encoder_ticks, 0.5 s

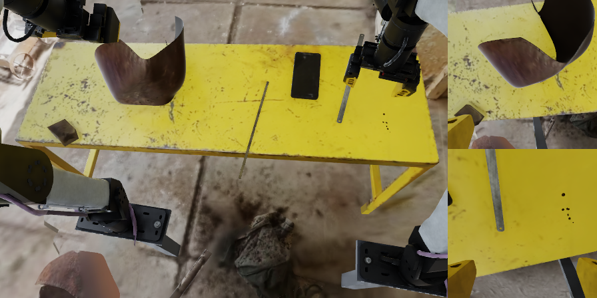R joints 17 111 97 -78 0 27, 344 -204 120, -3 0 -100, -18 -98 1, 79. L joints 12 78 97 -84 5 11, 275 355 294, 44 1 -90, 0 -100 -1, 94. Camera -108 -14 699, 41 16 -90, 18 -98 -9
2240,3313,3152,1165,2042,2359,79,2190,2935,3154,1095,2109,2178,94

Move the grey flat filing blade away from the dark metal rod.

2242,3290,3151,1155,2045,2361,80,2190,2935,3154,1095,2109,2178,94
